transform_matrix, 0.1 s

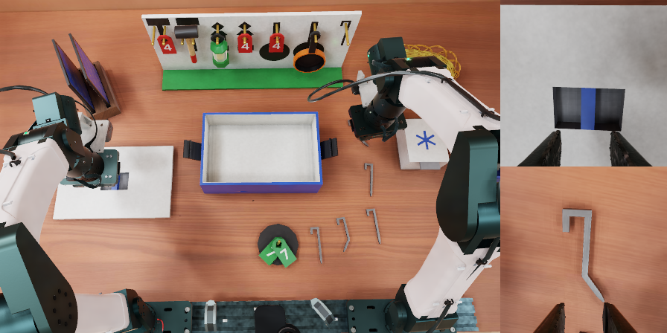R 379 -221 44, 3 1 -100, 16 -99 0, 27. L 286 332 69, 14 4 -99, 2 -100 -4, 33. Camera 56 26 795, 32 1 -95, -1 -100 -1
right matrix: 0.986 0.162 0.030 0.379 0.161 -0.987 0.009 -0.221 0.031 -0.004 -1.000 0.044; gripper: 0.027
left matrix: 0.990 0.016 0.140 0.286 0.010 -0.999 0.039 0.332 0.141 -0.037 -0.989 0.069; gripper: 0.033

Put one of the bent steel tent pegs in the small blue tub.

right matrix: 0.991 0.127 0.031 0.397 0.127 -0.992 0.008 -0.219 0.032 -0.004 -0.999 0.031; gripper: 0.026
left matrix: 0.990 0.016 0.139 0.286 0.010 -0.999 0.039 0.332 0.140 -0.038 -0.989 0.069; gripper: 0.032
